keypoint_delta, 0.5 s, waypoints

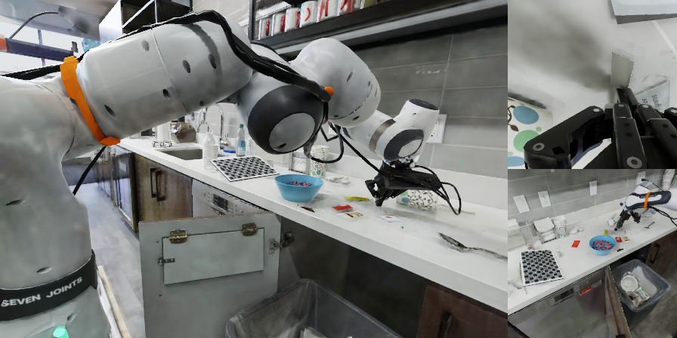R 424 268 785, 2 90 44, -100 0 6, 5. Camera 290, 1 21 98, 100 -3 0

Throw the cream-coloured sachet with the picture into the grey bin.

R498468489529501494474501497
